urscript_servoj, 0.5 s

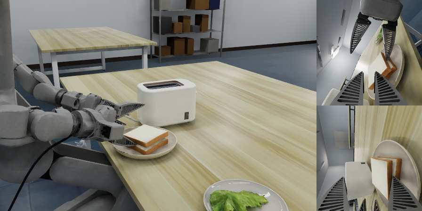R joints -145 4 -4 -137 78 -23 -4, 358 -50 95, 87 38 -32, -29 -13 -95, 119. L joints 121 62 23 -117 36 -16 21, 342 38 84, 65 -74 -15, -45 -22 -87, 28. Camera 37 -877 483, 41 85 -34, 90 -43 0
servoj([-2.5271, 0.0762, -0.0768, -2.3876, 1.3570, -0.4051, -0.0615]) # right
rq_move(3) # right
servoj([2.1059, 1.0813, 0.4066, -2.0480, 0.6245, -0.2763, 0.3639]) # left
rq_move(195) # left

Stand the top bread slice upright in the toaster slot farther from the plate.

servoj([-2.4634, 0.0867, -0.0989, -2.3824, 1.3588, -0.4038, -0.1215]) # right
rq_move(190) # left
